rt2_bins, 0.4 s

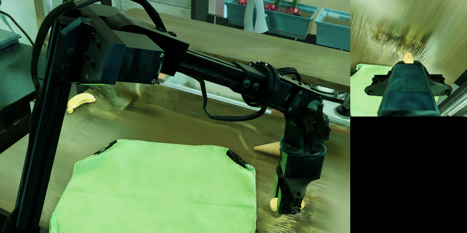R 293 -191 58, 2 0 -100, -87 -49 -2, 18. Camera -200 -296 515, 73 41 -55, 49 -87 0

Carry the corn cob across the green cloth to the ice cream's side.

0 126 119 114 127 127 122 255
